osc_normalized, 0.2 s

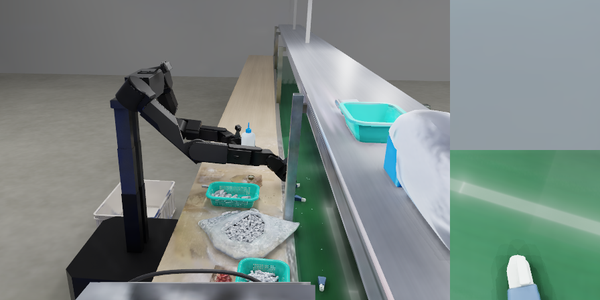R 699 -133 33, 67 22 -70, 31 -95 -1, 46. L 477 172 66, 67 -74 -6, -74 -67 0, 95. Camera 554 -1829 788, -9 93 -34, 100 10 0

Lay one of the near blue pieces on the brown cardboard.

[0.028, 0.009, -0.052, -0.004, 0.003, 0.012, 0.09, -0.009, 0.014, 0.002, -0.003, -0.003, 0.003, -0.92]
